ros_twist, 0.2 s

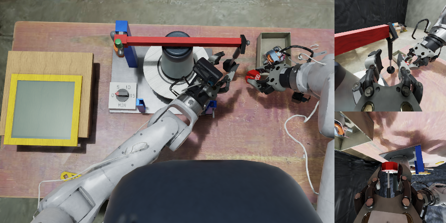R 465 -240 133, 24 52 -82, -91 42 1, 43. L 474 -137 244, 77 -64 0, -64 -77 0, 39. Camera 188 23 1067, 17 0 -98, 3 -100 0

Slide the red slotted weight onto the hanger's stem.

right_twist: {linear: {x: 0.052, y: 0.020, z: 0.009}, angular: {x: 0.00, y: 0.03, z: 0.12}}
right_gripper: {position: 0.000}
left_twist: {linear: {x: 0.000, y: 0.000, z: 0.000}, angular: {x: 0.00, y: 0.00, z: 0.00}}
left_gripper: {position: 0.040}
